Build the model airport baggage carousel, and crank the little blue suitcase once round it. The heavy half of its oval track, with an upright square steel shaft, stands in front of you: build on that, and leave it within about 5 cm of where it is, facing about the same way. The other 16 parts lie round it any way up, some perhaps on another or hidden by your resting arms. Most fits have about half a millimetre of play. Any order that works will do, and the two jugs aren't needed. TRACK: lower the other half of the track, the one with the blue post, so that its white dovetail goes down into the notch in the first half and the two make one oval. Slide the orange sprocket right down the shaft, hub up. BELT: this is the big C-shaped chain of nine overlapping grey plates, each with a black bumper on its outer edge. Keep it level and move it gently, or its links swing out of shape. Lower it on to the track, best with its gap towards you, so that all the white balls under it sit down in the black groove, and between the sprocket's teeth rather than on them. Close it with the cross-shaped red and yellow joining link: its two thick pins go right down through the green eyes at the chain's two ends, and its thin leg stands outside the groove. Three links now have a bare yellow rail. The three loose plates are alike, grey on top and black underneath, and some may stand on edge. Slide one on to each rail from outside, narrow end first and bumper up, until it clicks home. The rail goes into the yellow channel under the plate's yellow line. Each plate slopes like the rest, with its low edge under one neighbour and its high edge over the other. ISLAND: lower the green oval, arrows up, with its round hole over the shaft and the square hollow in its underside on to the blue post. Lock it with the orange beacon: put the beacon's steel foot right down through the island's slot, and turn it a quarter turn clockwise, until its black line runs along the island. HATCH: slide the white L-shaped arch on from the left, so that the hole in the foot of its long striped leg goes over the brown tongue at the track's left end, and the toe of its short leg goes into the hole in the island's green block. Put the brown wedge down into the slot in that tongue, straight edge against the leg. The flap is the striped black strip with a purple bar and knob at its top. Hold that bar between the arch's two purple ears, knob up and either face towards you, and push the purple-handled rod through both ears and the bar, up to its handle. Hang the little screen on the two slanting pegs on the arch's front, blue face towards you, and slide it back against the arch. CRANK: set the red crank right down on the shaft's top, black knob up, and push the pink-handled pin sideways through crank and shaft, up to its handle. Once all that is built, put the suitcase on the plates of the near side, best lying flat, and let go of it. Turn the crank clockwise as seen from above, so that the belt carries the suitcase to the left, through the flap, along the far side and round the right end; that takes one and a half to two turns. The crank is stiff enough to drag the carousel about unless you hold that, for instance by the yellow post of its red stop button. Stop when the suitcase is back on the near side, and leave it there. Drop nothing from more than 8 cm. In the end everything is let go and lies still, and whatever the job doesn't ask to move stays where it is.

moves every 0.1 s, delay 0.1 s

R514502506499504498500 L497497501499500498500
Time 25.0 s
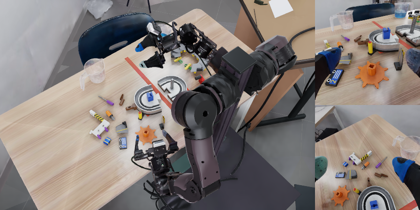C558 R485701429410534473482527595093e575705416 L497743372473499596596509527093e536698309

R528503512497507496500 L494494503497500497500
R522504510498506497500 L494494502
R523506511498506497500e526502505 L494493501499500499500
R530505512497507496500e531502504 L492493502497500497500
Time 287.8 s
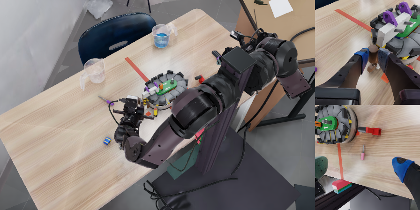C558 R573734450434575506569558542092e623700395 L483749413522527594597499477013e495701332

L500499502
L500499502
L500499502
L500499502
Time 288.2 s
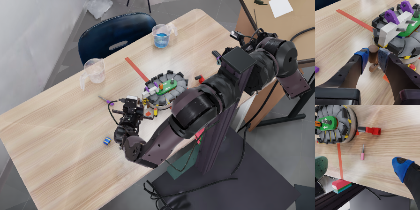C558 R573734450434575506570558542092e623701395 L483749414522527594597500477013e495701332

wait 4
L501502501
L501503503
L501504502
L500503501
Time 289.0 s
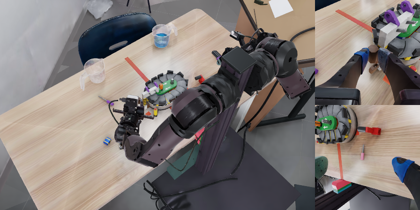C558 R573734450434575506570558542092e623701395 L484750415522527594597500477013e495701333

L499502500
hold
hold
hold
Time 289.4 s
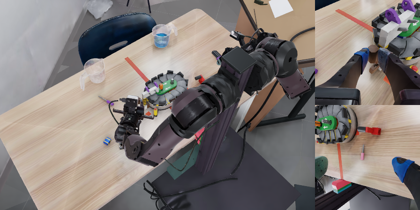C558 R573734450434575506570558542092e623701395 L484751415522527594597500477014e496702334

hold
L500502500
L500504500501500501490
L501505500
L500504500
L500503500
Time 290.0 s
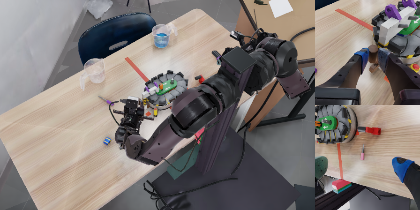C558 R573734450434575506570558542092e623701395 L484752415522526594597501477014e496702335

L500502500
L500502500e495497503
L500502500e494496504
L500502500
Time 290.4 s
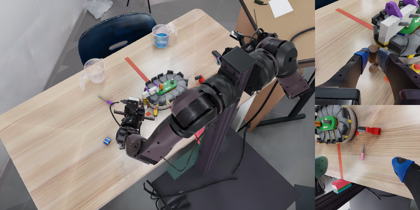C558 R573734450434575506570558542092e623701395 L484753415521526594597501478014e495702336

hold
L499502499
hold
L501503500
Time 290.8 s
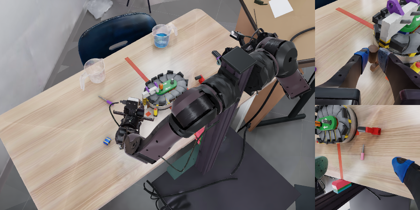C558 R573734450434575506570558542092e623701395 L484754415521526594597502478014e495702337

L501503500
L501503500
hold
hold
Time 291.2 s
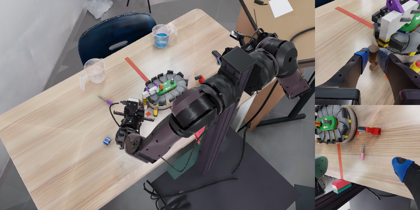C558 R573734450434575506570558542092e623701395 L484754415522526594597501477014e495702338

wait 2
L500503500
L501506500
L501507501
L501506501
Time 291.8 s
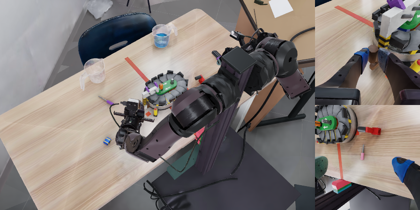C558 R573734450434575506570558542092e623701395 L484756415522526594597502477014e495703339

L501505501
L500504500
L500504500
L500503500
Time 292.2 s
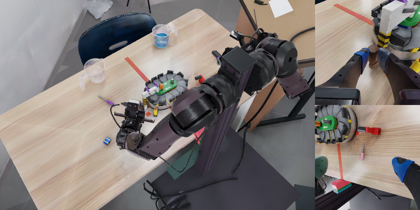C558 R573734450434575506570558542092e623701395 L484758415522526594597502477014e496703341

hold
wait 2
L500500500
L500498500
L499499499500500500514
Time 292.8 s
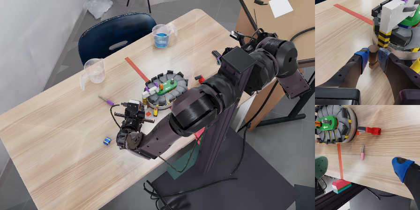C558 R573734450434575506570558542092e623701395 L484758415522526594597501477014e496704341

L499499499500500500512
L499499499501500500509
hold
hold
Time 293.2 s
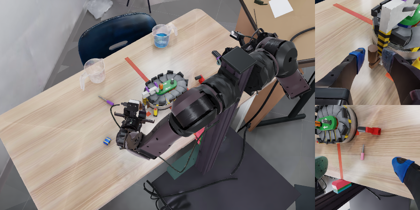C558 R573734450434575506570558542092e623701395 L484758415522526594597502477024e496703341

L501498501
L499496493
L497494485
L495497485
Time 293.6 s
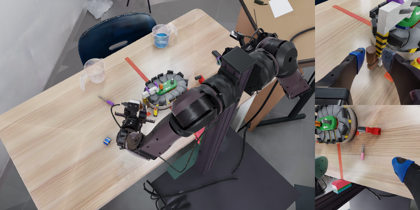C558 R573734450434575506570558542092e623701395 L485757413523525594597502476024e495703339

L493492481
L493484476
L493490480
L496499489
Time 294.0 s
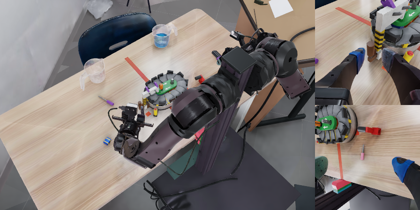C558 R573734450434575506570558542092e623701395 L482752406522525594597502477024e494700332

L500500498
hold
hold
hold
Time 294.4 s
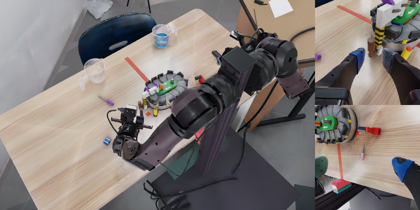C558 R573734450434575506570558542092e623701395 L482753406522525594597502477024e493699330

hold
L491490508497495499508
L483479517495491498508
L477472521495489498500
L475476520492487498500
L478480519492485497500
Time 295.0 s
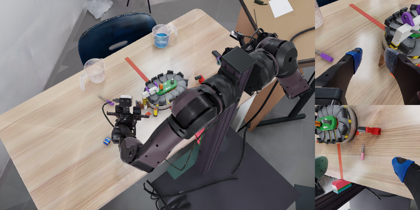C558 R573734450434575506570558542092e623701395 L475746413508536593600495493032e492697328

L479481518492485497500
L481486516492485497500
L481487515492485497500
L484492514492485497500
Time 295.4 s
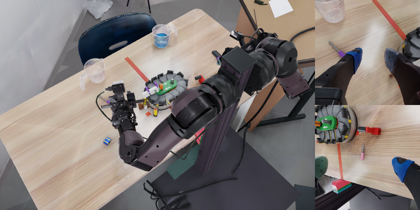C558 R573734450434575506570558542092e623701395 L466741418488550586598492519032e491696329

L486493515493485497500
L488497513493485496500
L489499511493485496500
L490503509492485496500
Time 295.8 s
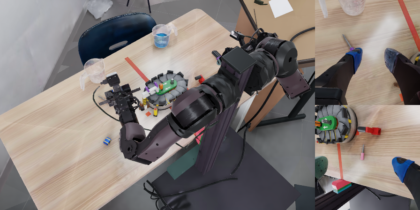C558 R573734450434575506570558542092e623701395 L460742421472561574590491542032e491698335

L491506508492485496500
L492510506492486497500
L494513504492486497500
L496516502491486496500
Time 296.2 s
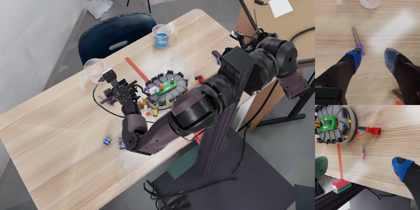C558 R573734450434575506570558542092e623701395 L456745422460571558578493562032e492700343

L497518501492487496500
L498519499493488497500
L500519497493490498500
L501516498495493498500
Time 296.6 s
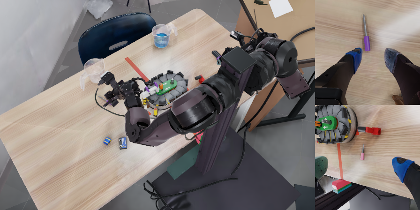C558 R573734450434575506570558542092e623701395 L455753421455579542565497576032e494702350

L502512499497495499500
L501510498498496500500e510506507
L501508498498497500500e510506505
L503509497498497498500
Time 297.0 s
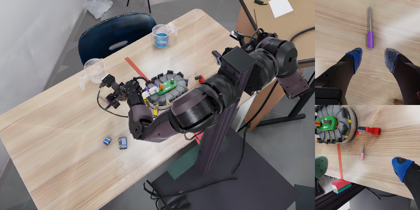C558 R573734450434575506570558542092e623701395 L455757420453580536560499580032e496703353

L503509497
L502508497499498500500
L501508497498498500500
L501506497
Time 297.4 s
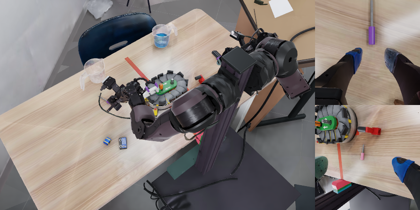C558 R573734450434575506570558542092e623701395 L457760419454582533558500581032e498705354

L500502499e506503502
Le505503502
L502502501
L502502500
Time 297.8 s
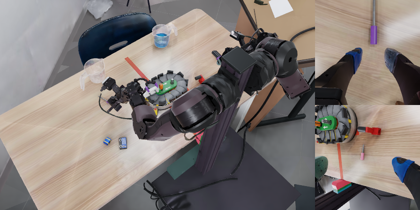C558 R573734450434575506570558542092e623701395 L456761419453582533558501582032e499705355

hold
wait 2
L498507503500499500500
L495514505
L496510504
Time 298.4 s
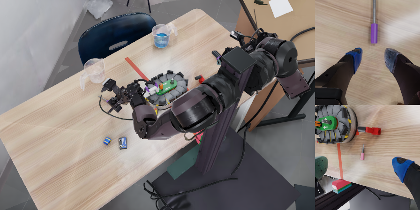C558 R573734450434575506570558542092e623701395 L456765419453582532558501582032e500705357

L495506505
L494507506501499500500
L494508505
L496503504
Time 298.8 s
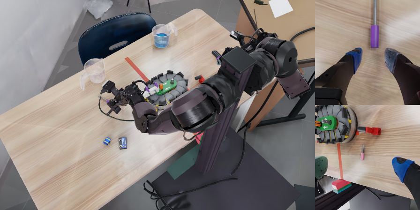C558 R573734450434575506570558542092e623701395 L454768420453582531557501582032e501704361

L496501504
L496503504
L496504504
L496504505
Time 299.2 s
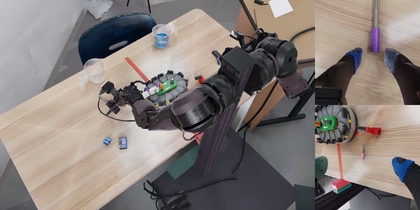C558 R573734450434575506570558542092e623701395 L453770421453582531557501582032e501703365

L495504505
L498503502
L500502499500499499468
L501502498500499499468
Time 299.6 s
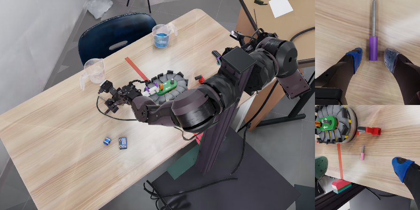C558 R573734450434575506570558542092e623701395 L451770423452581533557500582018e501701369

L501502497499499499483
L501502497499499499490
L501502497499499499490
L501502498499499499490
L501502498
L501502498
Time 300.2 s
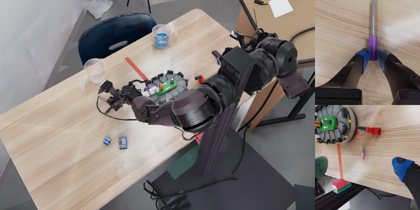C558 R573734450434575506570558542092e623701395 L451770423452581533557500582011e501701369

L501502498
L501502498
L501502498
L501502498
L501502498
L501501498
L500501498
L501502499
L501501499
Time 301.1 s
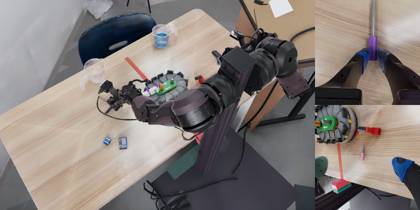C558 R573734450434575506570558542092e623701395 L451770423452582532556500583011e501701369

hold
hold
hold
hold
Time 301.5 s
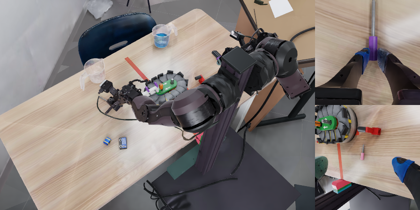C558 R573734450434575506570558542092e623701395 L451770423452582532556500583011e501702367

L500491498
L499481496
L491483485502501501490
L483487476504501502490
L482491474503500502490
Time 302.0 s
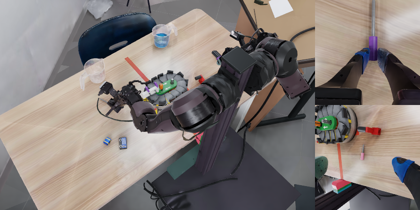C558 R573734450434575506570558542092e623701395 L453768415458585531556498583012e500704358

L492491474502497502490
L502488476503496502490
L505490480503496503490
L507490483501495504490
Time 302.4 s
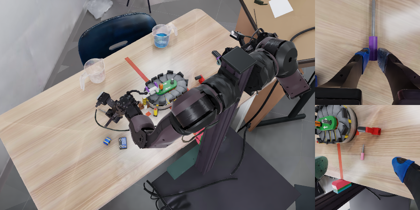C558 R573734450434575506570558542092e623701395 L455768403458587528551497586012e500706346

L511487490501495505490
L510486496502496505490e516507489
L506488497502497505490e517507493
L505493503503497504490
